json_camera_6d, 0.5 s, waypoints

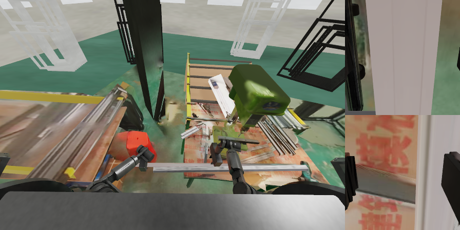R 344 400 1033, -2 68 73, 0 73 -68, 47. L -228 438 1035, -2 68 74, 0 -74 68, 60. Base. Camera 1094, 1 -68 -73
{"right": {"position": [0.344, 0.400, 1.033], "rotation": [1.000, 0.011, 0.017, 0.003, 0.729, -0.684], "gripper": 0.047}, "left": {"position": [-0.228, 0.438, 1.035], "rotation": [-1.000, -0.012, -0.011, 0.002, -0.735, 0.678], "gripper": 0.060}, "base": [0.000, 0.000, 0.000]}

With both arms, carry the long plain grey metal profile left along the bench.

{"right": {"position": [0.345, 0.404, 1.037], "rotation": [1.000, 0.013, 0.017, 0.002, 0.730, -0.683], "gripper": 0.047}, "left": {"position": [-0.228, 0.441, 1.039], "rotation": [-1.000, -0.011, -0.011, 0.001, -0.735, 0.678], "gripper": 0.059}, "base": [0.000, 0.000, 0.000]}
